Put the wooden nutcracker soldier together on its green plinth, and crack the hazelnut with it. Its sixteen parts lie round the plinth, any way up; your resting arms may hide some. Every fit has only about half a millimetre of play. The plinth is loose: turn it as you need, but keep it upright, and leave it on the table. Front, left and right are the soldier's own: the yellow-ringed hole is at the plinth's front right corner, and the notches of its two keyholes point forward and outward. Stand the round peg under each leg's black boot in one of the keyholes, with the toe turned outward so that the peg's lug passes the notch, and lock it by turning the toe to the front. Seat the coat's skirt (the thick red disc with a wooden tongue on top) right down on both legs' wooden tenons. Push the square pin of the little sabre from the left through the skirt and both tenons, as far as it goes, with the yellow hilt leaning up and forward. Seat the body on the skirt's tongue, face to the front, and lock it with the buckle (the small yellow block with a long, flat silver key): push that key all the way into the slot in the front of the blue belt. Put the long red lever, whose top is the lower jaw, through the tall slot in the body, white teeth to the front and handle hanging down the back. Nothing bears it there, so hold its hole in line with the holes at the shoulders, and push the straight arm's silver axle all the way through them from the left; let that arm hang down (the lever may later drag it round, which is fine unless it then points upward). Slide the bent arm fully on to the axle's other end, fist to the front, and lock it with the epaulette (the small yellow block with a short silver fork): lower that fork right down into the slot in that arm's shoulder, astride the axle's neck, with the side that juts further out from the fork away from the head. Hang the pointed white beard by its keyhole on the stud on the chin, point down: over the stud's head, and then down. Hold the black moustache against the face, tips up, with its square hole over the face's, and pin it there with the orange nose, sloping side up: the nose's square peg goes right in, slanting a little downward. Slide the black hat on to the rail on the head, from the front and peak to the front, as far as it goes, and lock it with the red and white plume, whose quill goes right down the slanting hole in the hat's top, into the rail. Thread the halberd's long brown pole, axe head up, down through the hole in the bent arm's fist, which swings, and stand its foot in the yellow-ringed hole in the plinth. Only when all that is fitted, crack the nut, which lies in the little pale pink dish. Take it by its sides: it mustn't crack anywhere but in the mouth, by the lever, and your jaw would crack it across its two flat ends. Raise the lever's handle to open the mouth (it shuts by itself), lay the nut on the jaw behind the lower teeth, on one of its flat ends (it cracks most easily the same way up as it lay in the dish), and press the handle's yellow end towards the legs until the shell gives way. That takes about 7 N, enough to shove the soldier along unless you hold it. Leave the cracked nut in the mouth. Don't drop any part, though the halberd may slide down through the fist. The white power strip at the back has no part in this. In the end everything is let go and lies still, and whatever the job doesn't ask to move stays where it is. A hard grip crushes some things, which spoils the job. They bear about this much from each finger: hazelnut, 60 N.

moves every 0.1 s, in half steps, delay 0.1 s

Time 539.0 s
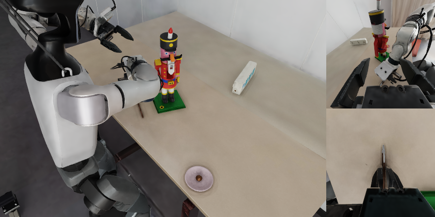C544 R469658446484586549595500530007e487603383 L465611444585534461454512412068e390581439

R499504498 L494520517475466508500
R499504498 L498506517480466505500
R498504497 L490522515476466510500
R498504497 L487528510477470511500
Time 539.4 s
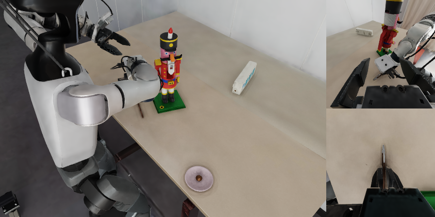C544 R469658446484586549595500530007e487603383 L463616448590536476477493403068e389579437

R498504497 L490526506480476509500
R499504498 L490522503484480509500
R499504498 L491520501488484507500
R501504497 L493518500488486507500
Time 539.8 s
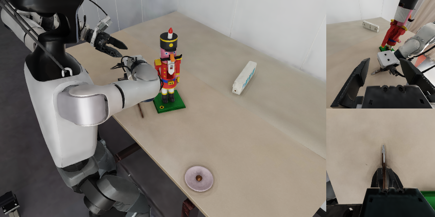C544 R469658446484586549595500530007e487603383 L462620449591539484490485402068e388579436

R498504497 L493518500490486506500
R498504497 L495514499491490505500
R501504497 L494512497491490505500
R498504497 L494514497491490505500
